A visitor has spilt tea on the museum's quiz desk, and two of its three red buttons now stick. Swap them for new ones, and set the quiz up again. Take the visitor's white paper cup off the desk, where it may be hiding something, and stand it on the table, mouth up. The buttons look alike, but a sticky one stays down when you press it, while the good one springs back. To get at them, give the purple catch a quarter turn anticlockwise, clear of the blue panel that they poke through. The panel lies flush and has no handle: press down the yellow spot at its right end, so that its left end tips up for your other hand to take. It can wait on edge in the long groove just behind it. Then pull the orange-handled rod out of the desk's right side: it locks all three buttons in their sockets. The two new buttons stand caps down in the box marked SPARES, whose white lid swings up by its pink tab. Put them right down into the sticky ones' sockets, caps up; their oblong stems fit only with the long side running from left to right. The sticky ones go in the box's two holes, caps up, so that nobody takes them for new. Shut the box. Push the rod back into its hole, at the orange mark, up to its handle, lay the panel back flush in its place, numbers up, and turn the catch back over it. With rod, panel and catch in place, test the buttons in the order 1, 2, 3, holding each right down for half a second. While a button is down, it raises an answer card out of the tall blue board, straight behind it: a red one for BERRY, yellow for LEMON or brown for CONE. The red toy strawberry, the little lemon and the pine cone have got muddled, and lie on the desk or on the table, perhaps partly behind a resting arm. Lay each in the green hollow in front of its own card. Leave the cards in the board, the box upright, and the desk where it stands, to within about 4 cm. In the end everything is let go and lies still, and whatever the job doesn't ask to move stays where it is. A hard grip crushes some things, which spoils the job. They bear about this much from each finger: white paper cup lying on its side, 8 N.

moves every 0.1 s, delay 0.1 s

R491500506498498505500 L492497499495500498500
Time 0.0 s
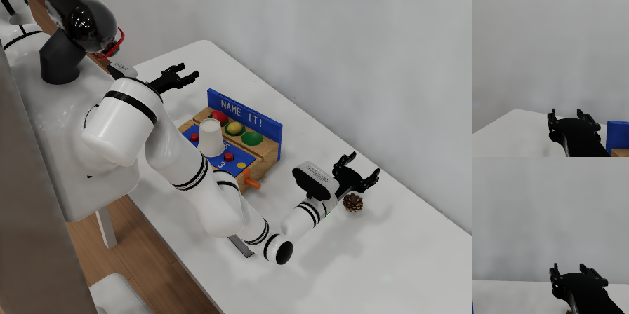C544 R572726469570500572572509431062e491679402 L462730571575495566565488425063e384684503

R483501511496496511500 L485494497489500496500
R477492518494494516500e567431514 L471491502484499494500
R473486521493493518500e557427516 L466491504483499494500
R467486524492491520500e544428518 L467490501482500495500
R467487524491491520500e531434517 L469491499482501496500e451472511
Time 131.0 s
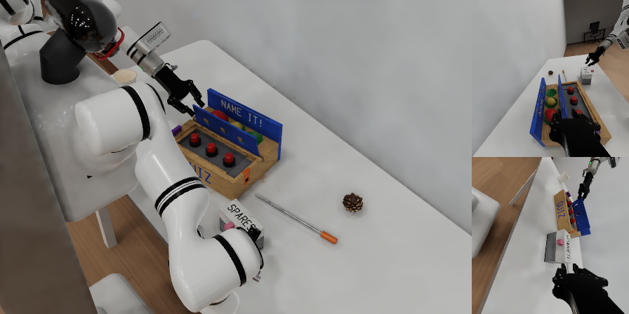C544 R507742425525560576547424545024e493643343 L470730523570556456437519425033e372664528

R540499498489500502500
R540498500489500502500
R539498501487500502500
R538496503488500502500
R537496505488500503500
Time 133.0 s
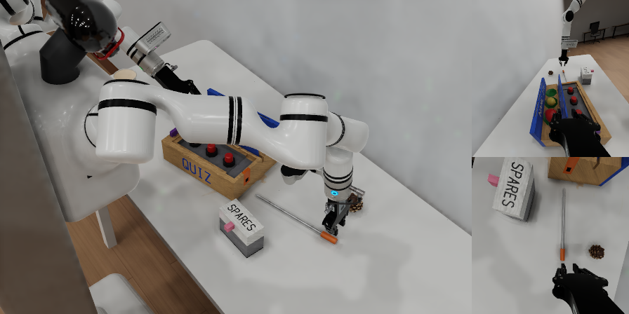C544 R554749438514599510562484577024e521632395 L470730523570556456437519425033e372664528

R496507505497500501500
R496506505498500501500
R497507504497500501500
R497507504497500501500
R497504504
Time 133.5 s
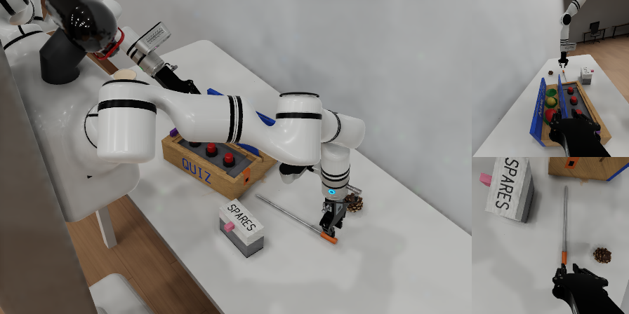C544 R553753439512599505563488577024e520636401 L470730523570556456437519425033e372664528

R497501502
hold
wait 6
R501503500
R501506500
R499506500500501500500
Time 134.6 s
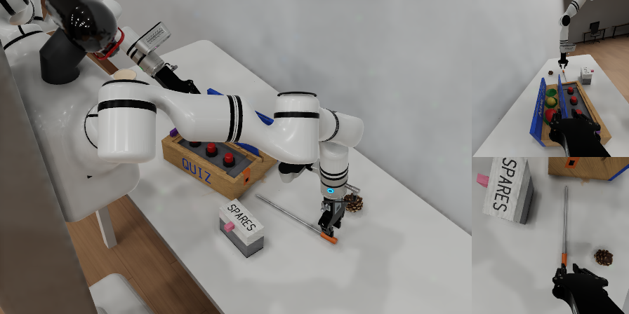C544 R553754440512599504562489577024e519638403 L470730523570556456437519425033e372664528

R498507501
R499508501
R499507500
R499507500
R500508500
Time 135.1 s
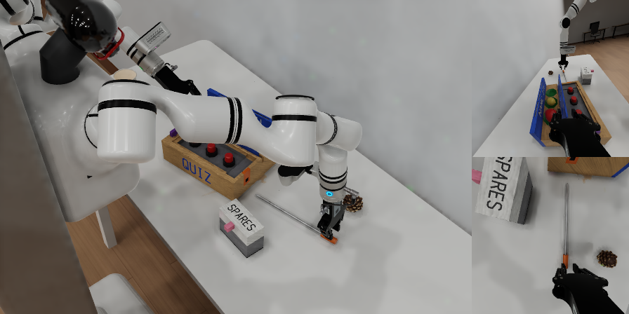C544 R553756440512599503563490577024e518640404 L470730523570556456437519425033e372664528

R498507501
R498507501
R499508501
R499507500
R498507501
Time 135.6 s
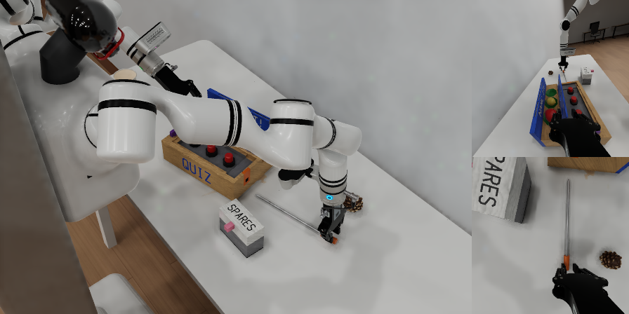C544 R553759440512599503563490577024e518643405 L470730523570556456437519425033e372664528

R499508501
R498507501
R498505500
R499505501
R499505501
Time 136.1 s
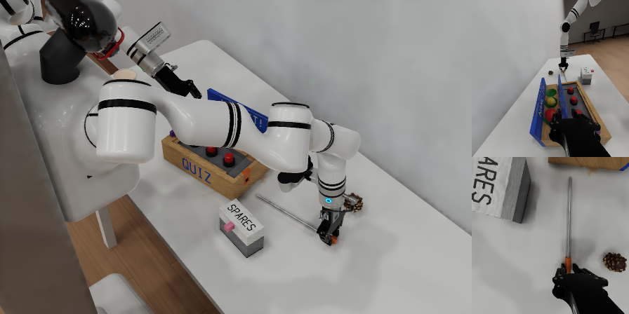C544 R553762440512599503563490577024e517645405 L470730523570556456437519425033e372664528

R498505501
R499504500
R499503500
R499502500
hold
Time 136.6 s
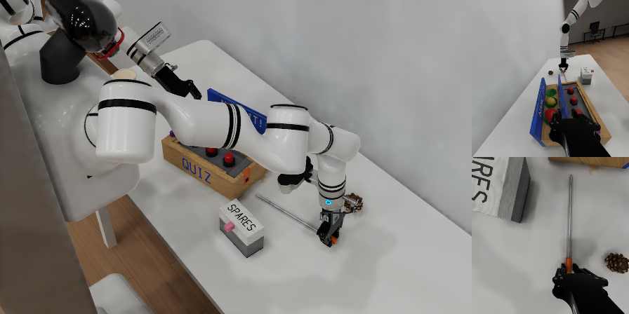C544 R553763440512599503563490577024e516646406 L470730523570556456437519425033e372664528

hold
hold
R500500500
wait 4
R500500499500500500494
R500500499500500500494
R501500500500500500488
R501500500500500500490
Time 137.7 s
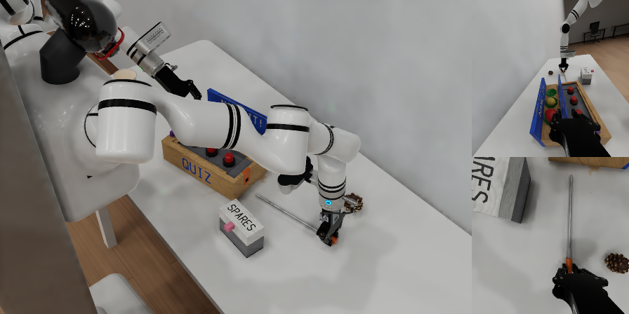C544 R553763440512599504563489577017e516646406 L470730523570556456437519425033e372664528

R499500500500500500491
R498501501500500500495
R500500500500500500495
R501492499500500500495
R500484499500499501504
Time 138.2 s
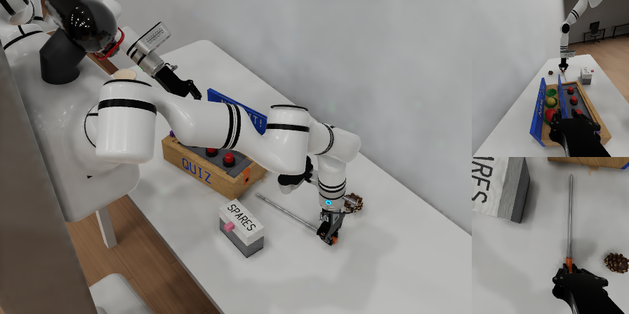C544 R552763440512599504563489577015e517645405 L470730523570556456437519425033e372664528

R502479499
R502479500502499500500
R499486503
R499492503
R497496506
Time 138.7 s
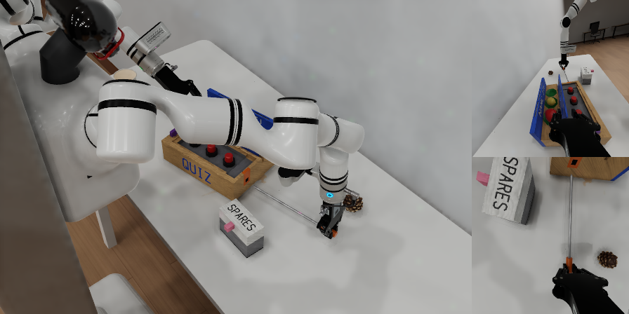C544 R551756440510599505562489577015e519639402 L470730523570556456437519425033e372664528

R496496506
R496496506
R498497504
R501498503
R502499501
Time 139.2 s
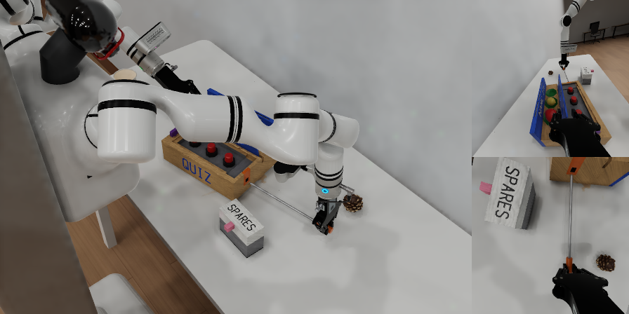C544 R549755441510599505562489578015e519638403 L470730523570556456437519425033e372664528

R501499501
hold
hold
R501499501
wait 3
R499500502
R498500504
R496500505
R495501505
R494501505
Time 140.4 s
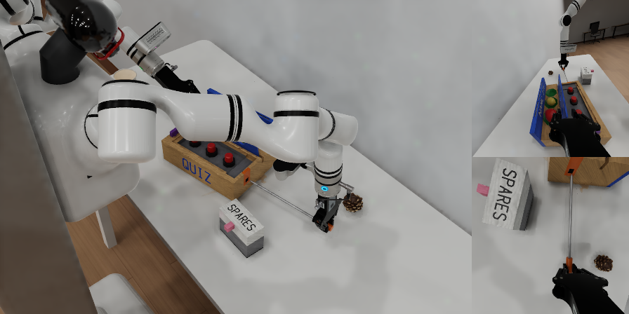C544 R549754443511599505563489577015e519637403 L470730523570556456437519425033e372664528

R493501506
R493501505
R493501505
R493501505
R493501506
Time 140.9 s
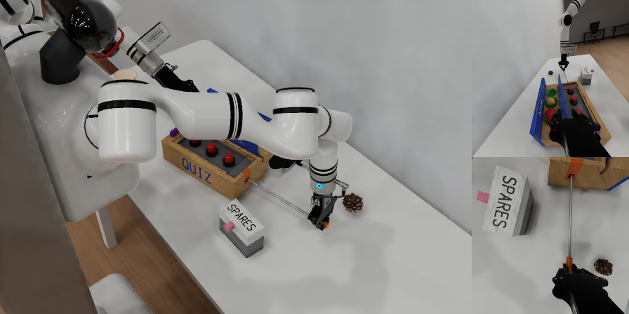C544 R547754445511599505563489577015e519637405 L470730523570556456437519425033e372664528

R493501506
R493500506
R494500506
R496501504
R498501502
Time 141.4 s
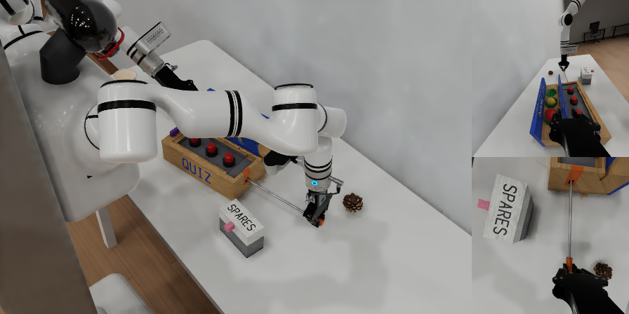C544 R544754447511599505562489577015e519636406 L470730523570556456437519425033e372664528

R498501501
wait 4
R489500509500500500508
R479500517
R471499525
R471499525
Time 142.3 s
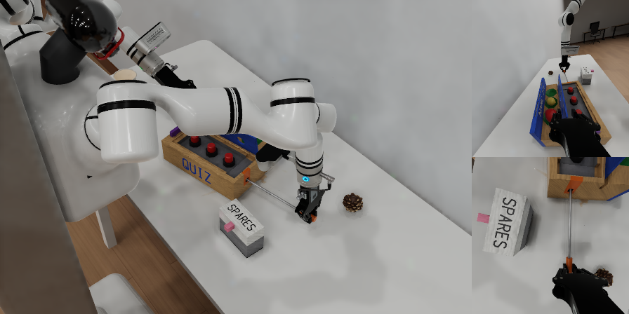C544 R539754451511599505563489577015e518636410 L470730523570556456437519425033e372664528

R471499525
R471499525
R474500522
R476500519e490496523
R478500517e489495522
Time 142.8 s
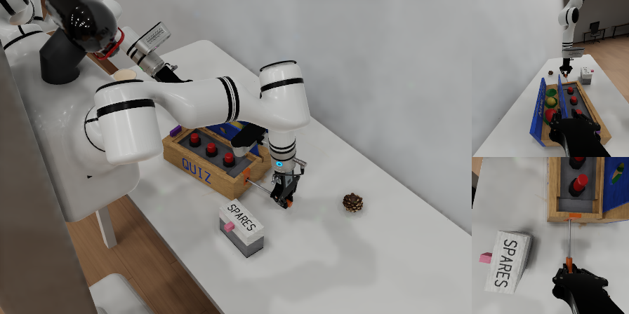C544 R526754462511599505563489577015e514634419 L470730523570556456437519425033e372664528

R477498521
R477499520
R478500518
R488500511
R489500509
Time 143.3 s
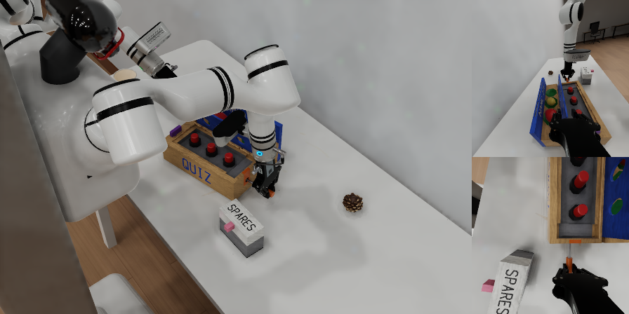C544 R515754470511599506562489577015e509634428 L470730523570556456437519425033e372664528

R489499509
R487499511
R492500507
R494500506
R494500505
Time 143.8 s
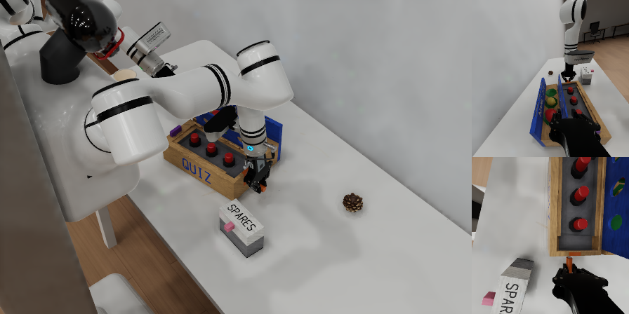C544 R511754474511599505562489578015e506634432 L470730523570556456437519425033e372664528

R493499506
R495499505
R495500504
R494500505
R494500506
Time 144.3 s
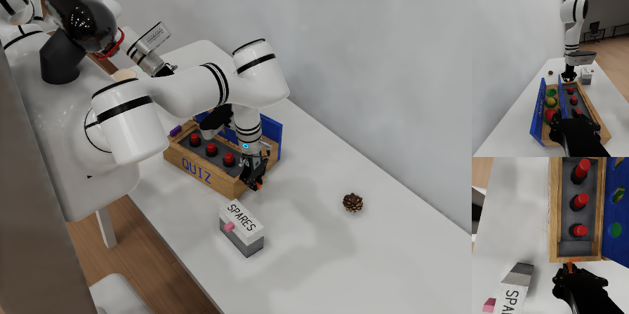C544 R508754476511599505562489578015e505634434 L470730523570556456437519425033e372664528

R496499504
R497499503
R497499503
R497499503
R497499503
R497499503
R497500503
R497500503
R498500503500500501514 L500500500500500500467
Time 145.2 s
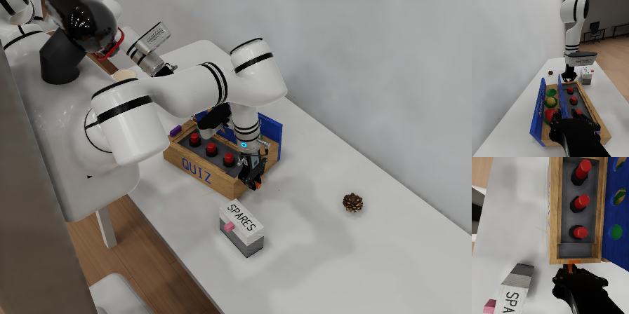C544 R507754476512599505562489578015e504635435 L470730523570556456437519425033e372664528

R498500503500500501513 L500500500500500500467
R502500498499500500509 L500500500500500500480
R502501496
R502501497
R502500498
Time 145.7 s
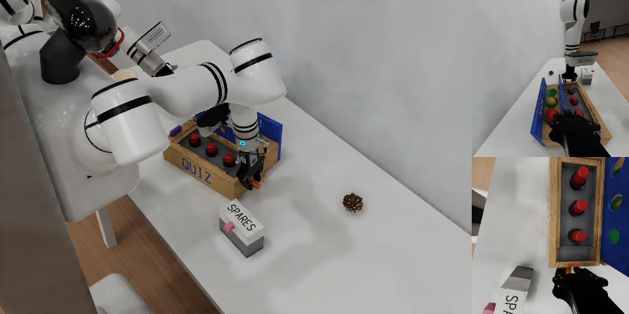C544 R506754478510599505562489578027e504635435 L470730523570556456438520424005e372664528

hold
L500488499
L500477499
L499472499503501498496
L497475501506500496496
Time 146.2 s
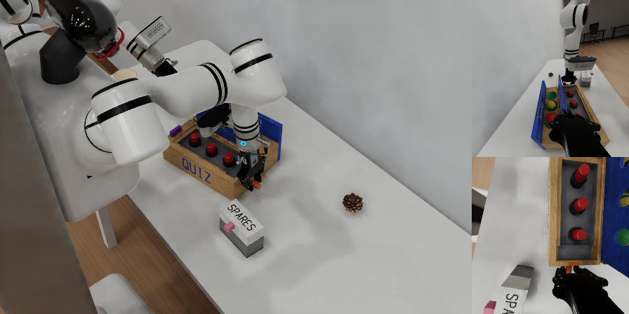C544 R507754477510599505562490578027e504635435 L471725522570556456437520425005e369662529

L497482502511497493496
L496489501514494490496
L495494499515493488496
L495496500515492488496
L496495497514492488496e469508470
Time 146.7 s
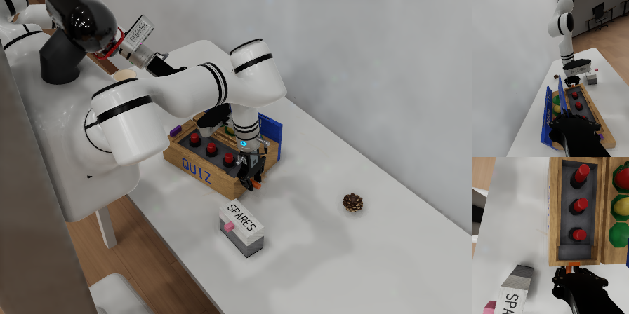C544 R507754477510599505562490578027e504635435 L469717521580552472446545430005e354662522

L497494497514492488496e473508467
L495495497515493490496
L496496497515493490496
L495497494516494490496
L495497495515494491496
